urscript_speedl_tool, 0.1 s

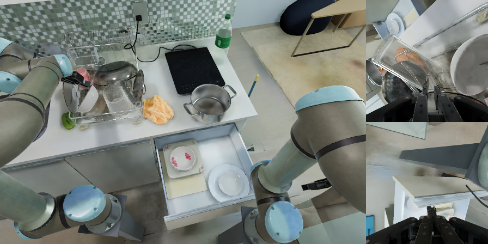R 550 906 258, -53 85 3, -81 -50 -32, 0. L -423 705 658, 61 77 21, -78 53 33, 14. Camera 949, 2 84 55, 100 -2 0

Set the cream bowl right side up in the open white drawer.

speedl(in_tool([0.000, 0.000, 0.000, 0.00, 0.00, 0.00]), a=5) # right
rq_move(254) # right
speedl(in_tool([0.026, 0.021, 0.010, -0.24, 0.16, 0.14]), a=5) # left
rq_move(189) # left
